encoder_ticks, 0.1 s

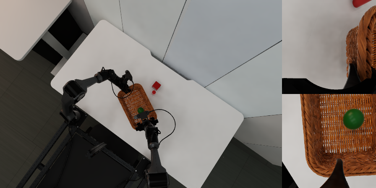R joints 31 95 -45 10 33 -25, 234 -105 165, 17 24 -95, 82 -57 0, 64. L joints -19 120 -65 -49 44 48, 356 110 100, 5 -57 -82, -43 -76 50, 13. Camera 213 -84 1403, 12 8 -99, 55 -83 0
2404,3124,1534,2157,2420,1762,64,1837,3410,1304,1489,2544,2599,13

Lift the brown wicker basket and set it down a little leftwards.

2403,3078,1577,2160,2404,1775,65,1837,3400,1301,1486,2561,2580,0
